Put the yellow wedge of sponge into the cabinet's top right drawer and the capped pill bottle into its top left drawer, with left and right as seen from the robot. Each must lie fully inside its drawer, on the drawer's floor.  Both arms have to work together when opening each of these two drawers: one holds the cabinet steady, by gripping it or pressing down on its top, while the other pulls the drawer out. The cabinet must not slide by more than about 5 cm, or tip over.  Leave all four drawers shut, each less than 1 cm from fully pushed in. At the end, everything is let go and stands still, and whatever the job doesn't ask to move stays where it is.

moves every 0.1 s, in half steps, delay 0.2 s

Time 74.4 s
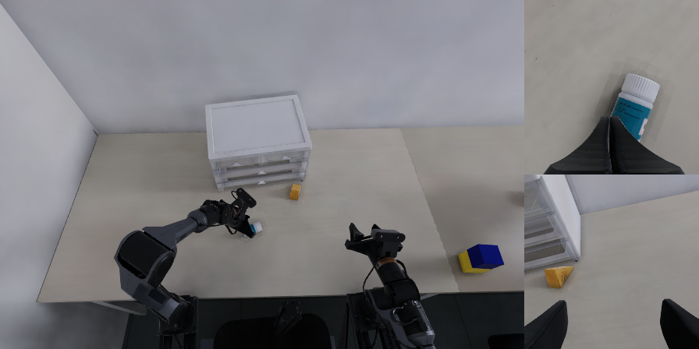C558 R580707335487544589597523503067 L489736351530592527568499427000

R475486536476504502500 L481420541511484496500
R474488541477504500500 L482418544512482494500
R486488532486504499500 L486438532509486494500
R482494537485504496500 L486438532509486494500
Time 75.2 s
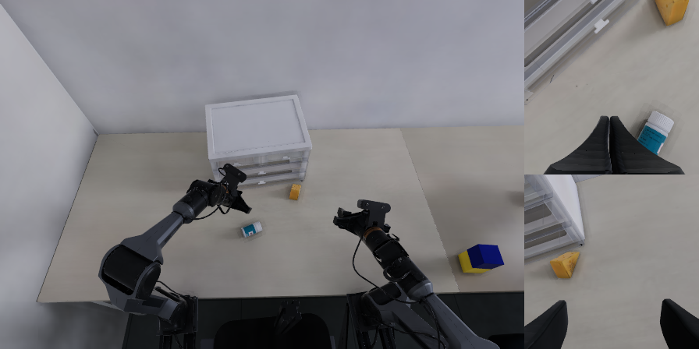C558 R571705346487565575596526494067 L484714364529587541580501440000

R467510543485504493500 L484432538511484496500
R459512550485506493500 L483422545512482494500
R470508540489506494500 L486438535509486494500
R469514537492506494500 L484444541509484494500
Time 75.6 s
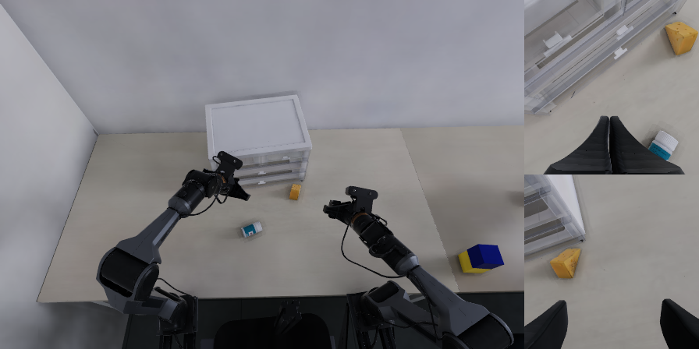C558 R566708352491573568597523489067 L482704370528583548584503447000

R466518542490506493500 L482448549509482494500
R459524547489506491500 L481442561510480493500
R468516536493504492500 L484456548509486494500
R467518533495504494500 L484466553509486494500
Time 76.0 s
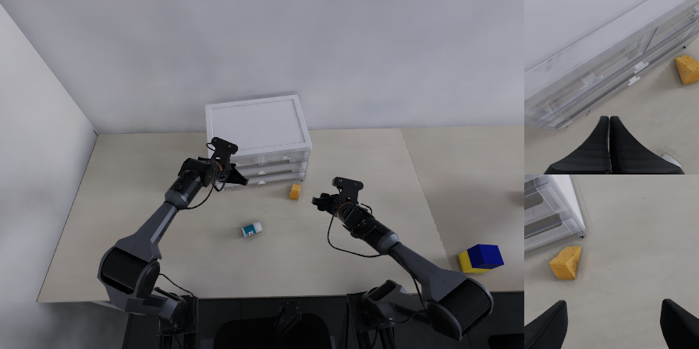C558 R560712358495578563597519484067 L481694378526579555589503455000

R464524533494504491500 L483474565508484493500
R458530538493506490500 L480472578509482492500
R470522530496504492500 L484480561508486493500
R466528532496504492500 L487496560506490495500
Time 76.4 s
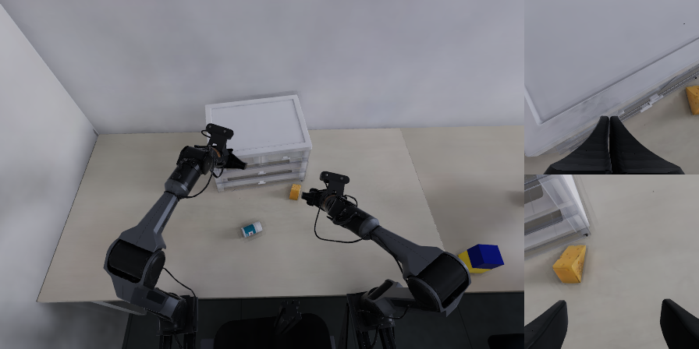C558 R554716363499581558597515481067 L478688388523576561593502462000

R459536534497506490500 L491508568506492495500
R457538533497506490500 L495512569508492496500
R454544530499506489500 L500520563508496496500
R455544529499506489500 L504522551508498496500
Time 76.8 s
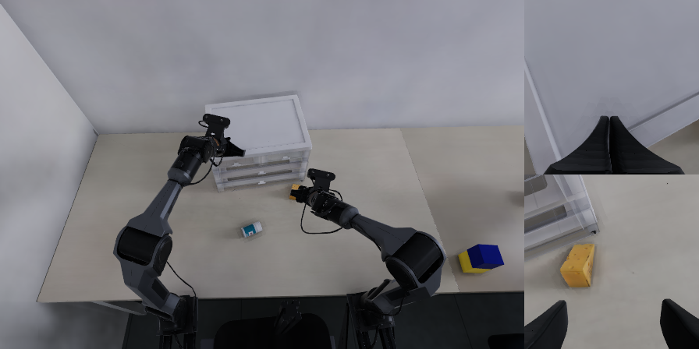C558 R547723368503583555597511478067 L476689398521575563595500468000

R459542527500504487500 L504522544507498498500
R473526519502502491500 L505512529505500496500
R481520515503502492500 L504506518505500496500
R481516515502504494500 L501506511
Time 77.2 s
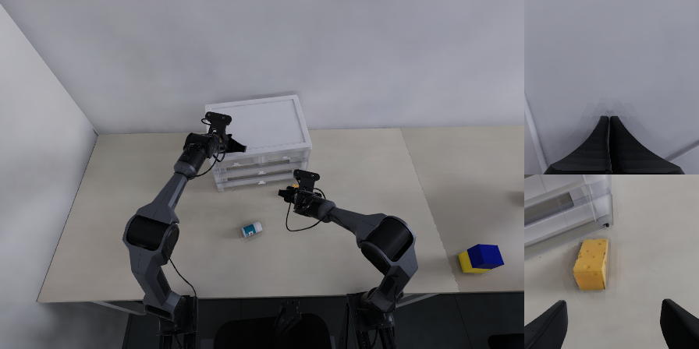C558 R540731372509584553597505475067 L477695405520574564595500470000

R481518515502502494500 L501510508
R482514514502502494500 L501512506
R487512510502502494500 L499514504
R489508511502502494500 L499518502
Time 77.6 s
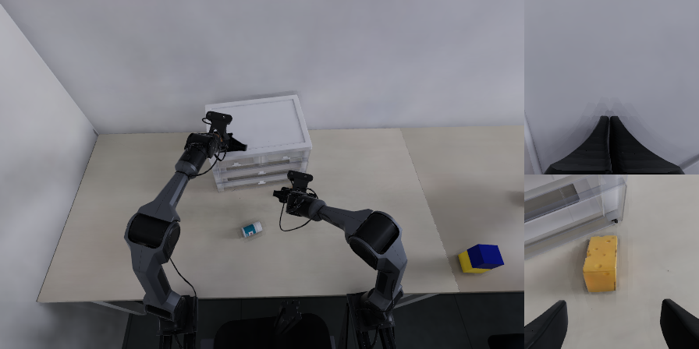C558 R537735373512584553597503474067 L477695407521572566595500470000

R490506510502502494500 L499520502
R490506510502500494500 L497522500
R490506510504500495500 L498526499
R493502510 L497526498
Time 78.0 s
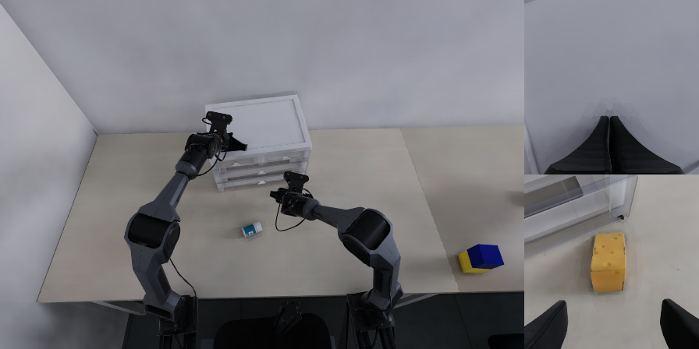C558 R535738374514584552596501473067 L477695408521571567595500470000

R497498508 L498524496
R500494507 L496526495
R500494507 L496526495
R500494507 L496526495
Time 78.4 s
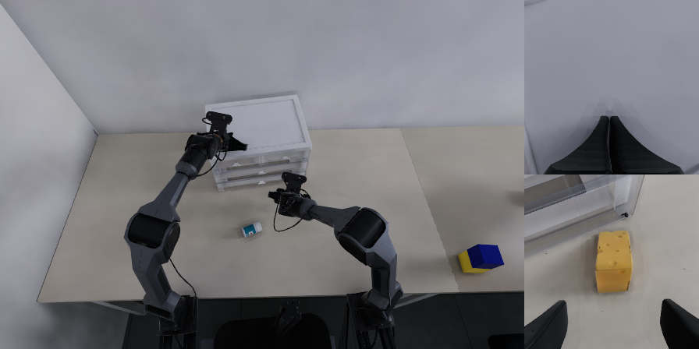C558 R534739375514584552596501473067 L477695408522570568595500470000

R501494506 L496526495
R500494503 L496524495
R500496503 L496522495494500501500
L496522495493500502500
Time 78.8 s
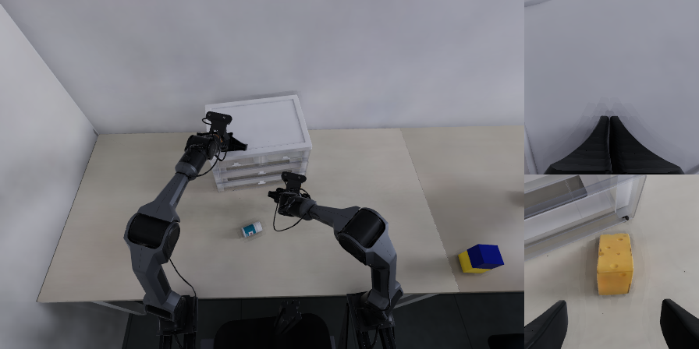C558 R534739375515583553596500473067 L477695408522569568595500470000

L496520495493500502500
L496518495493500502500
L498518496495500504500
L498516496
L498514496
L500514497
L498516496
L498516496
L498514496
L498514496
L498516496
L500514497
L500514497
R504518511 L498516496
R509536524498502499500 L498514496
R506532522 L500514497
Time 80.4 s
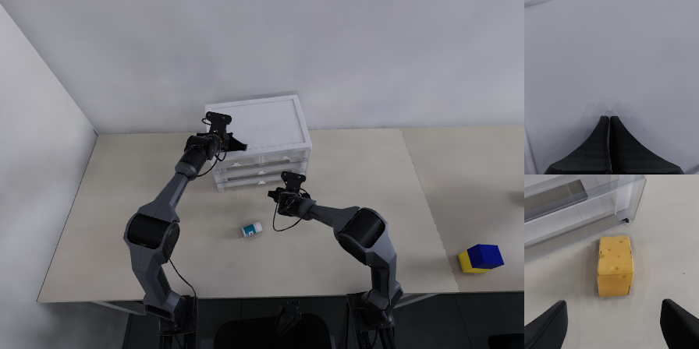C558 R534739375515583554596500473067 L477695408522569569595499470000

R505530526 L500516497
R501528528 L498514496
R501528528504500505500 L500514497
R499520522 L500514497
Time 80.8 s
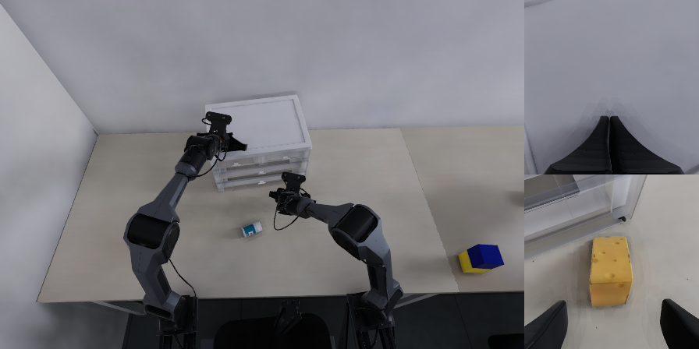C558 R535744378518583552596497473067 L477695408522569569595499470000

R498516519 L498514496
R499514517 L500514497
R499514517 L500514497
R499514517501502506500 L500514497
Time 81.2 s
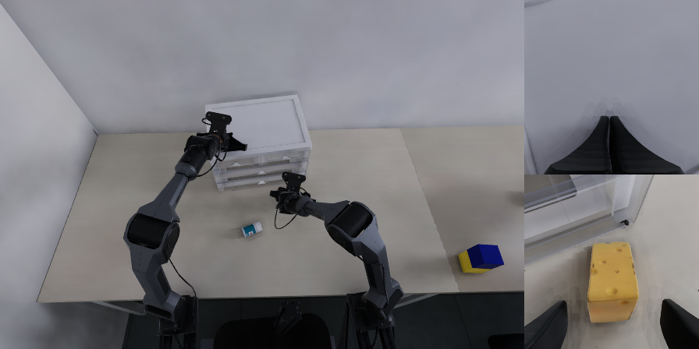C558 R536748381518583553596497472067 L477695408522569569595499470000

R498514516 L500514497
R498514516 L500514497
R499512514 L500514497
R499508512 L498514496
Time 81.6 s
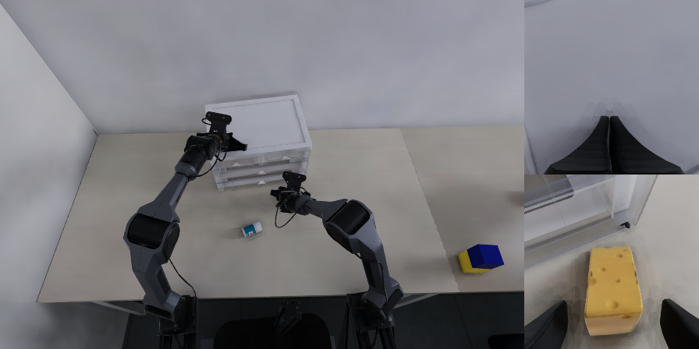C558 R537751383518583553596497472067 L477695408522569569595499470000

R497504508 L500514497
R495500506 L500514497
R495500506 L498514496
R496500505 L498514496
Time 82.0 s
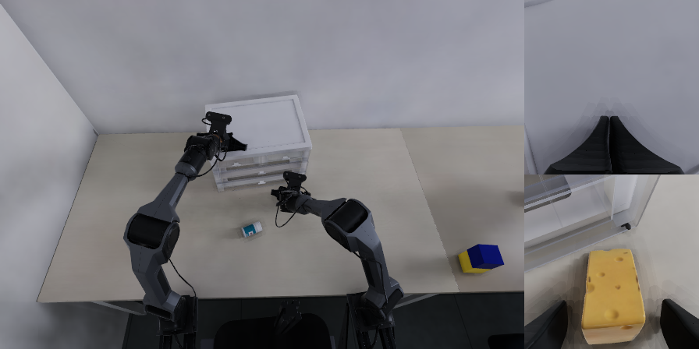C558 R537752384518583553596497472067 L477695408522569569595499470000

R496500505 L500514497
R498500503 L500516497
L500514497
L500514497
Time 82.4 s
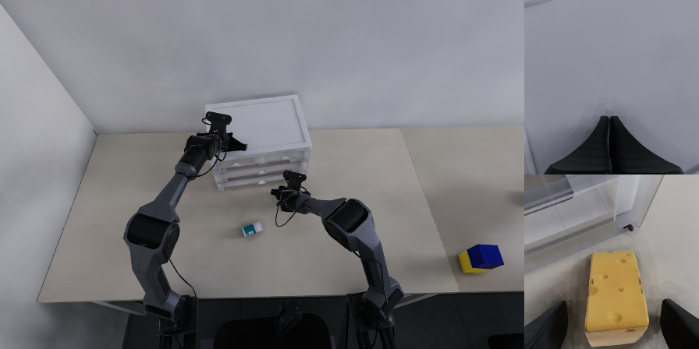C558 R537752384517583553596499472067 L477695408522569569595499470000

L498514496
L500514497
L500514497
L500514497
R500500500500500500460 L500514497
R500500500500500500460 L500514497
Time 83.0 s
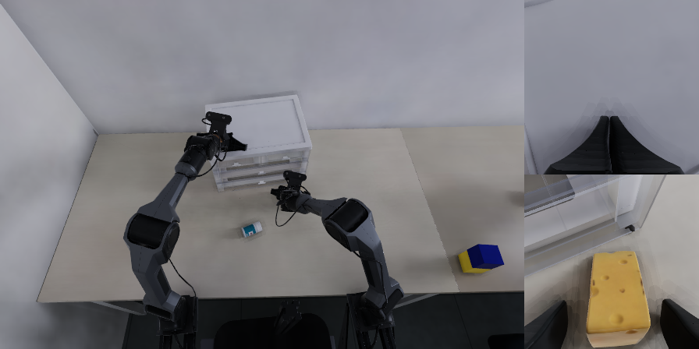C558 R537752384516583553596499472067 L477695408522569569595499470000

R500500500500500500460 L500514497
R500500500500500500467 L500514497
R500500500500500500477 L498514496
R500500500500500500477 L500514497
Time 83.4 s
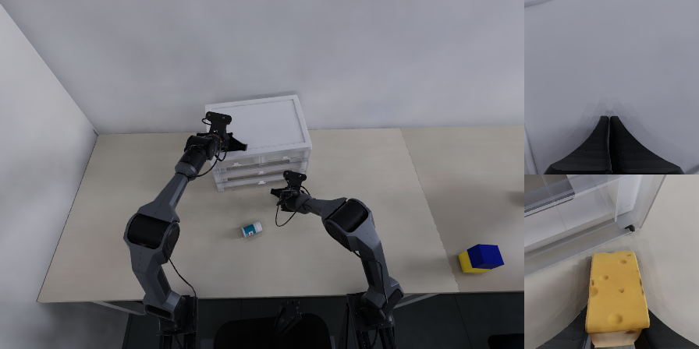C558 R537752384516583553596499472024 L477695408522569569595499470000

R500500500500500500477 L500514497
R500478487499496502490 L498514496
R499458474495492504490 L500514497
R509452469491480508490 L500514497
R517456471487470513490 L498514496
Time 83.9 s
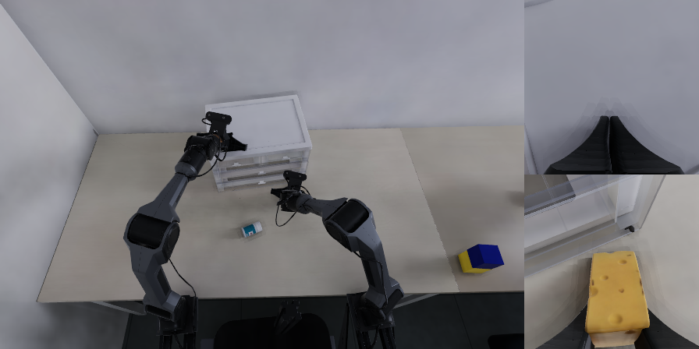C558 R537751384515583553596500472024 L477695408522569569595499470000

R524470468486460515490 L500514497
R523476467489456514490 L500514497
R515484461496454515490 L500514497
R510490457501454516490 L500514497
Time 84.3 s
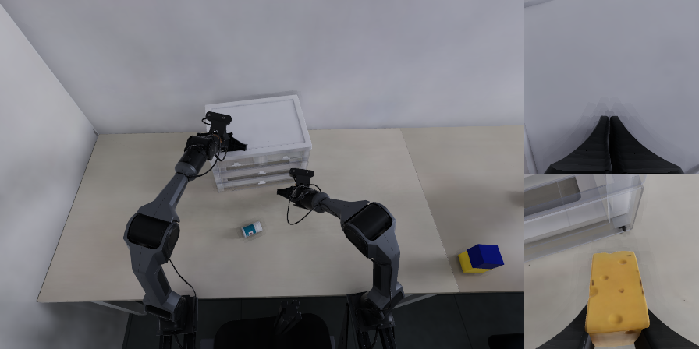C558 R540744380502587549599505487024 L477695408522569569595499470000

R502496451507454513490 L500514497
R497500448513454513490 L498514496
R490506437517456511490 L500514497
R488504456518472506490 L500514497
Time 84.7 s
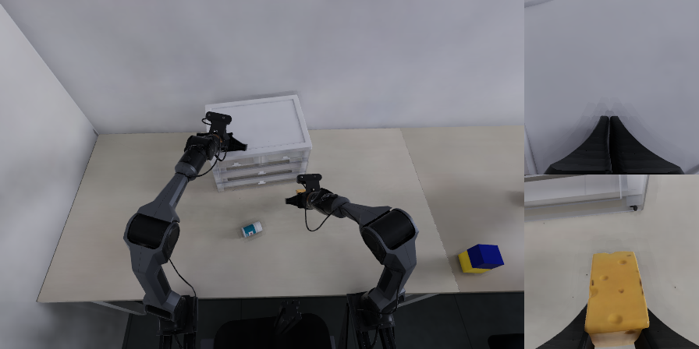C558 R542743373483587547598513512024 L477695408522569569595499470000

R481506455519476505490 L498514496
R486502469519486502490 L500514497
R483506459522486494490 L500514497
R478510456523486490490 L498514496
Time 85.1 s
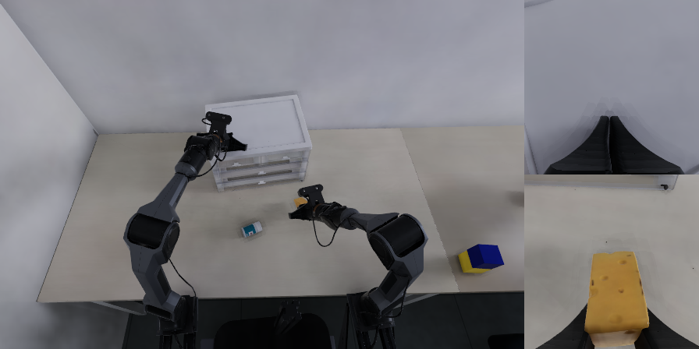C558 R541744365471582549594515530024 L477695408522569569595499470000

R477510457521486489490 L500514497
R481508465517488491490 L500514497
R487506475512492494490 L498514496
R492512481509496494490 L500514497
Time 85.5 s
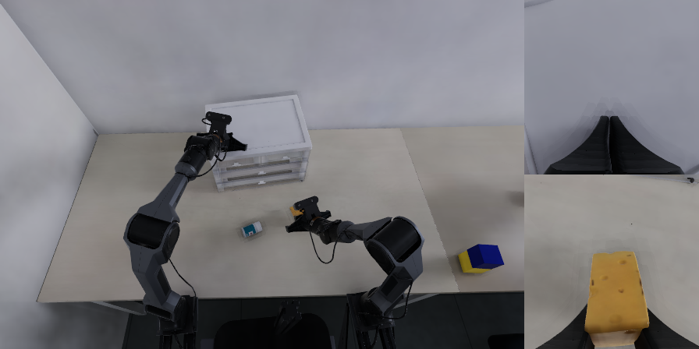C558 R537746358470578555592508539024 L477695408522569569595499470000

R495518484506498495490 L500514497
R497520488506498495490 L500514497
R499520489504498495490 L500514497
R499518489504498495490 L500514497
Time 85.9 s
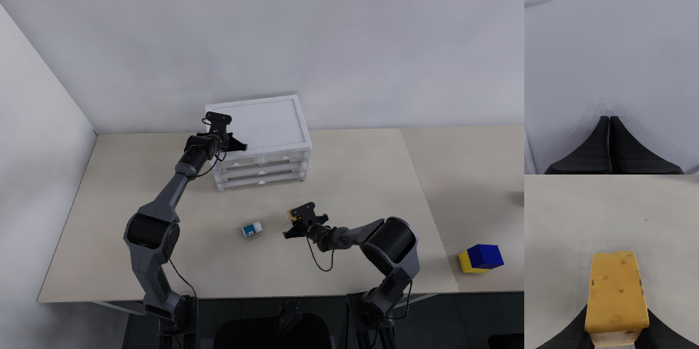C558 R535747355470576557591504542024 L477695408522569569595499470000

R497518488504498495490 L498514496
R499516489 L498514496
R502512491 L500514497
R503508492 L500514497
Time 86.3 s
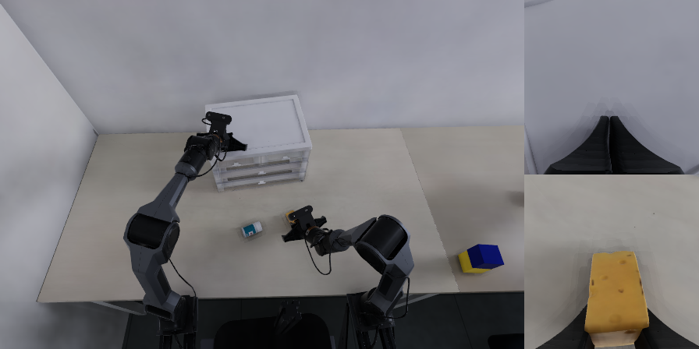C558 R534750354470576558590502544024 L477695408522569569595499470000

R504506495 L500514497
R504504495 L498514496
R504504495 L500514497
R504504495 L500514497
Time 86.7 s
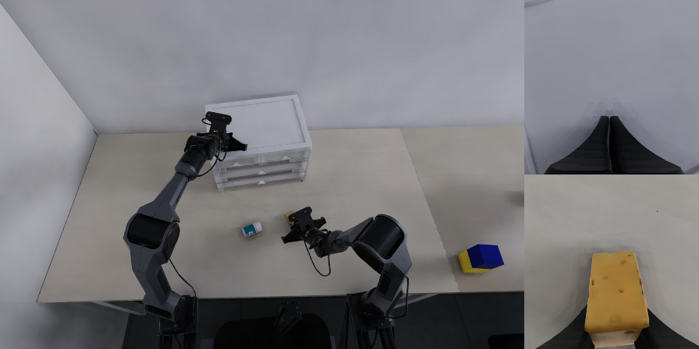C558 R534750354470575559590501544024 L477695408522569569595499470000

R505504496 L500514497
R504502498 L500514497
L500514497
L500514497
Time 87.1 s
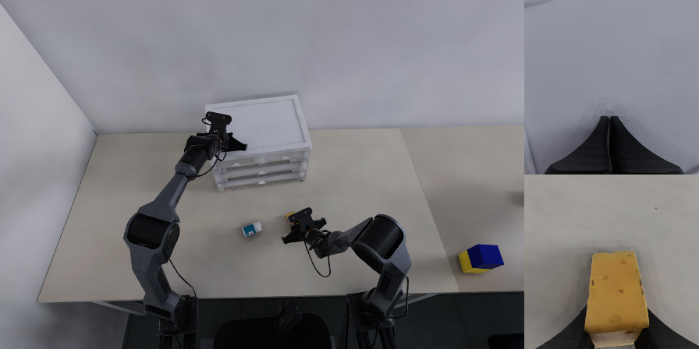C558 R534751353471576559590501543024 L477695408522569569595499470000

L500514497
L500514497
L500514497
R500500500502500501529 L500514497
R500500500502500501529 L500514497
R500500500500500500522 L500514497
L498514496
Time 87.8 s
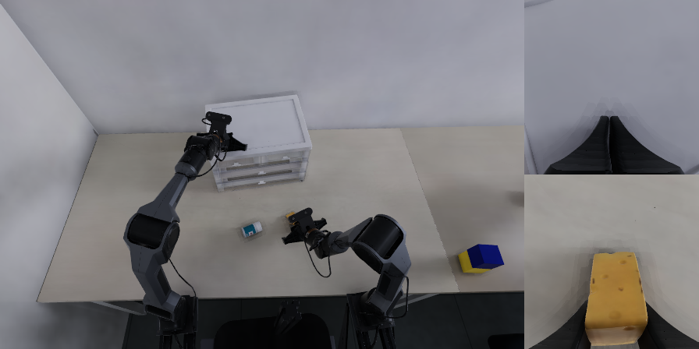C558 R535751353471575559590500543038 L477695408522569569595499470000

L500514497
L500514497
L498514496
R506468482 L500514497
R514436465 L500514497
R518416486498500509500 L498514496
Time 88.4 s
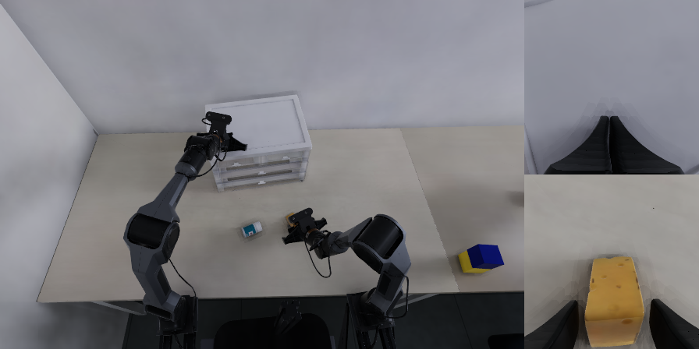C558 R535750353471575559590500543051 L477695408522569569595499470000

R519412515495500516500 L500514497
R513414555491502518500 L500514497
R504408584492502517500 L498514496
R495408602493506512500 L498514496
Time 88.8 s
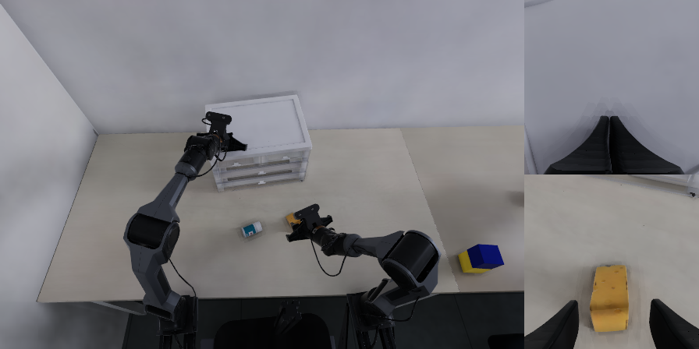C558 R537738352467574558590506543051 L477695408522569569595499470000

R495436569496508502500 L500514497
R491452554494510498500 L500514497
R497468543495514494500 L500514497
R488452569501528488500 L500514497
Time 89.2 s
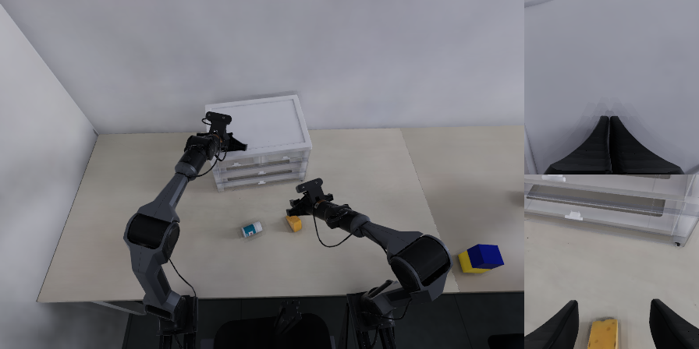C558 R535725366463573557590514541051 L477695408522569569595499470000

R475432592510538487500 L500514497
R471438581514534488500 L500514497
R478454559516526489500 L500514497
R488474536512518491500 L498514496
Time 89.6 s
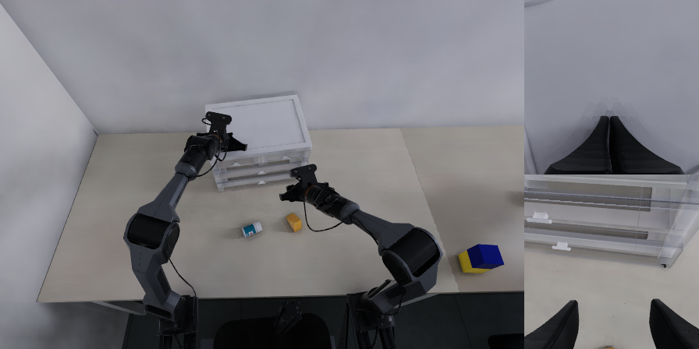C558 R532718377475575561595509528051 L477695408522569569595499470000

R491482528508514493500 L500514497
R492482524506510495500 L500514497
R493482520506508495500 L500514497
R494482518506508495500 L500514497
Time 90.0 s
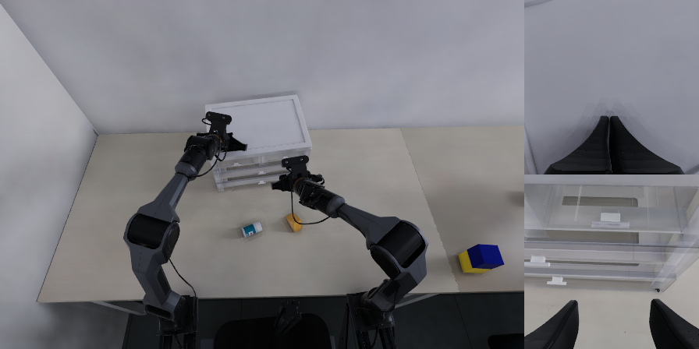C558 R529714383484572568598504519051 L477695408522569569595499470000

R495482516506508495500 L500514497
R495482516507508498500 L500514497
R496486515507506498500 L500514497
R499488512504506498500 L500514497
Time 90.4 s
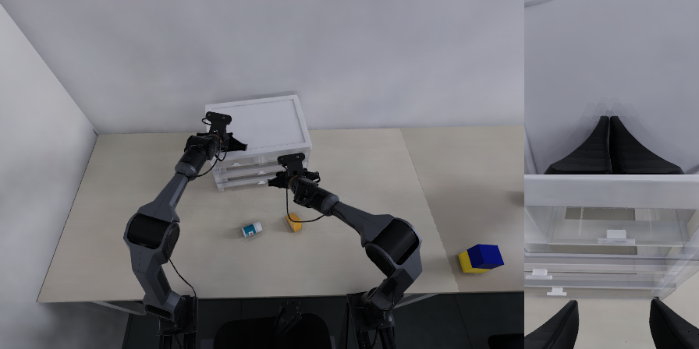C558 R527712385487571570599501517051 L477695408522569569595499470000

R501490508 L498514496
R505490506 L498514496
R506492505 L500514497
R504492505 L500514497
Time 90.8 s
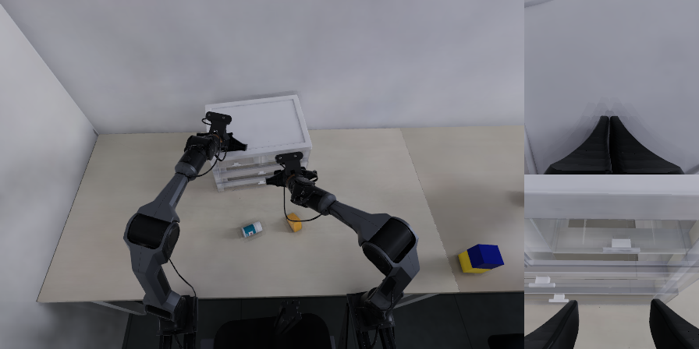C558 R526712386488570571599501515051 L477695408522569569595499470000

R504492505 L498514496
R502494504 L500514497
L500514497
L498514496
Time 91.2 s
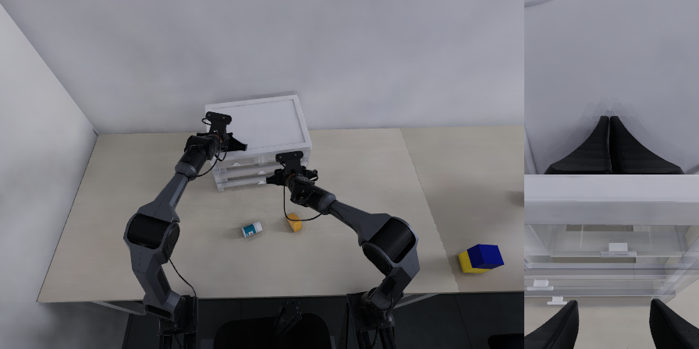C558 R526711386489569571599500514051 L477695408522569569595499470000

L500514497
L500514497
L498514496
L500514497
R499500517 L500514497
R498502532 L498514496
R498502536 L500514497
R503502525 L500514497
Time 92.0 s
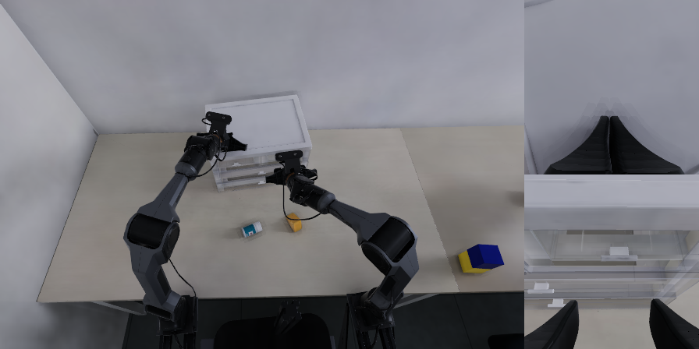C558 R526710388490569572599500514051 L477695408522569569595499470000

R504502521 L498514496
R503502520 L500514497
R501502521 L500514497
R500502520499498502500 L498514496
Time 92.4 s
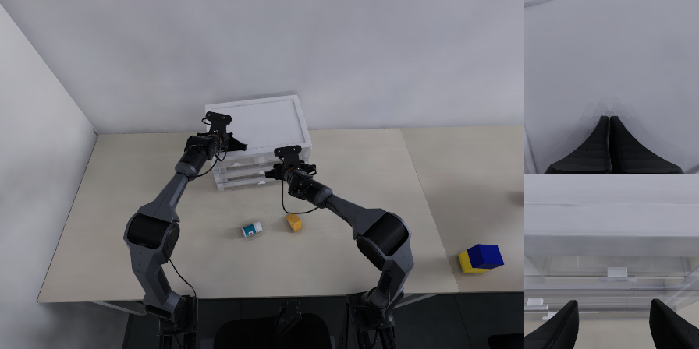C558 R526711392490569572599499514051 L477695408522569569595499470000

R498500519 L500514497
R498500519 L500514497
R497500518 L500514497
R499500512 L498514496
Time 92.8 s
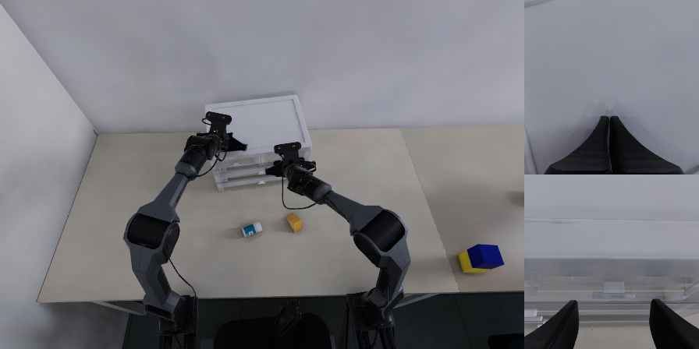C558 R526711395491569571599498514051 L477695408522569569595499470000

R498500506 L500514497
R498498503 L500514497
R498498503 L500514497
R498498503 L500514497
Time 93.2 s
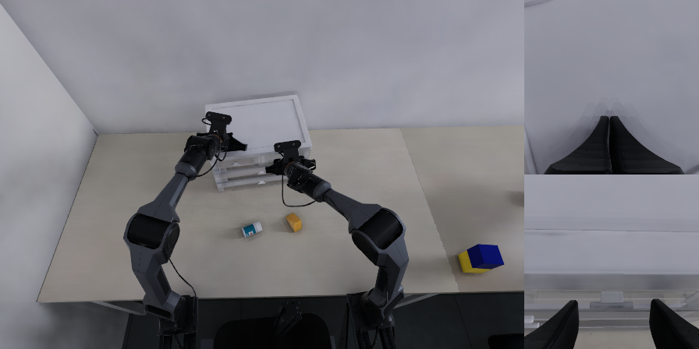C558 R526711397491570571599498514051 L477695408522569569595499470000

R498498503 L500514497
R496498502 L500514497
R496498502 L498514496
L500514497
L500514497
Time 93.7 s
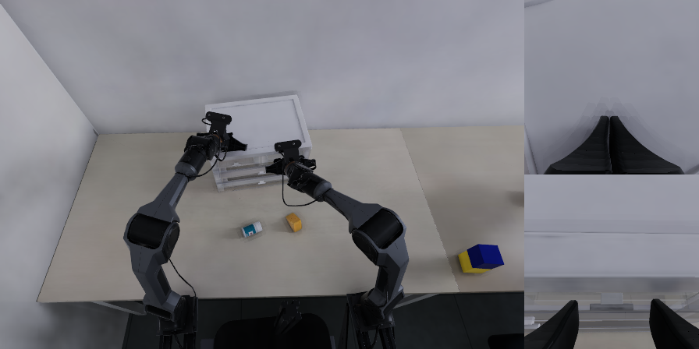C558 R526711397490570571599499515051 L477695408522569569595499470000

L500514497
L498514496
L500514497
R500500500500500500460 L500514497
R500500500500500500460 L498514496
